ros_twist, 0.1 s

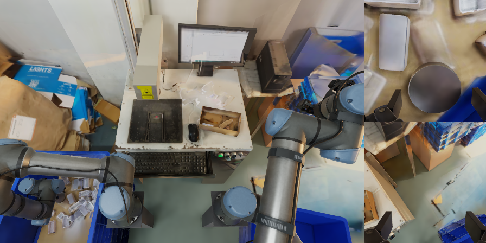R 269 -519 416, 39 -28 -88, -60 -80 -1, 87. L 118 773 -308, 0 0 -100, -68 73 0, 86. Camera -129 -2 1048, 51 -2 -86, -1 -100 2

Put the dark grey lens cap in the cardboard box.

right_twist: {linear: {x: 0.000, y: 0.000, z: 0.000}, angular: {x: 0.00, y: 0.00, z: 0.00}}
right_gripper: {position: 0.088}
left_twist: {linear: {x: 0.001, y: -0.003, z: -0.025}, angular: {x: 0.00, y: 0.00, z: 0.00}}
left_gripper: {position: 0.086}
